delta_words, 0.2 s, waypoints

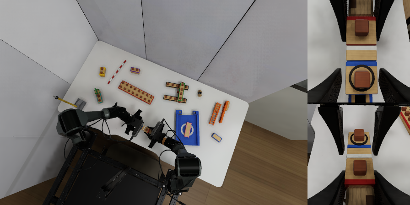R -39 1075 66, -74 52 43, 50 -1 87, 31. L -91 1081 96, 43 87 -25, -50 0 -87, 49. Camera 1151, 0 97 22, 100 0 0

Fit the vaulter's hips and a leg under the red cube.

R down 1 near 1 tipaway 0 close 31 L left 20 up 28 away 11 tipright 1 open 3
